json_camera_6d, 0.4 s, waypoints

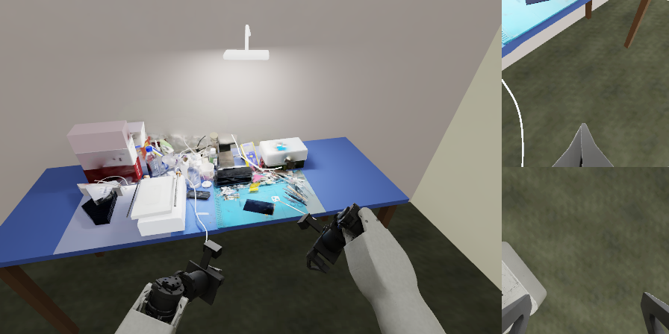R 199 266 747, -27 64 72, 61 -46 64, 89. L -91 303 703, 42 14 90, 84 31 -44, 0. Base. Camera 807, -1 -81 -59
{"right": {"position": [0.199, 0.266, 0.747], "rotation": [-0.742, -0.614, 0.269, 0.614, -0.463, 0.639], "gripper": 0.089}, "left": {"position": [-0.091, 0.303, 0.703], "rotation": [0.341, -0.940, -0.008, 0.843, 0.310, -0.440], "gripper": 0.000}, "base": [0.000, 0.000, 0.000]}

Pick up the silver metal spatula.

{"right": {"position": [0.199, 0.266, 0.747], "rotation": [-0.742, -0.615, 0.268, 0.614, -0.464, 0.638], "gripper": 0.089}, "left": {"position": [-0.091, 0.303, 0.703], "rotation": [0.341, -0.940, -0.008, 0.843, 0.310, -0.440], "gripper": 0.000}, "base": [0.020, 0.000, 0.000]}
